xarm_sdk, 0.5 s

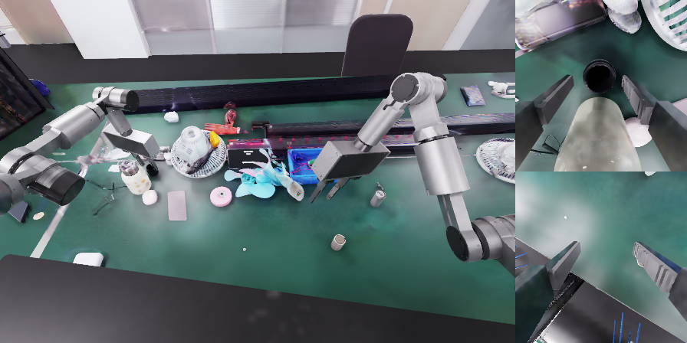R 501 -109 204, -17 30 -94, 47 -81 -34, 55. L 664 483 47, 7 -2 -100, -23 -97 0, 52. Base. Head 8 52. Camera 144 8 740, 61 8 -78, 13 -99 0
right.set_servo_cartesian([501.1, -109.2, 203.9, -160.1, -0.4, 30.2])
right.set_gripper_position(511)
left.set_servo_cartesian([663.8, 483.3, 47.1, 179.9, -3.9, -13.4])
left.set_gripper_position(481)
base.move(0.0, 0.0, 0.0)
head.move(8.0, 51.9)

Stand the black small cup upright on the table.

right.set_servo_cartesian([501.1, -109.2, 203.8, -160.1, -0.3, 30.1])
right.set_gripper_position(520)
left.set_servo_cartesian([664.4, 482.1, 39.8, 179.9, -3.9, -13.4])
left.set_gripper_position(488)
base.move(-0.2, 0.0, 0.0)
head.move(7.9, 51.8)
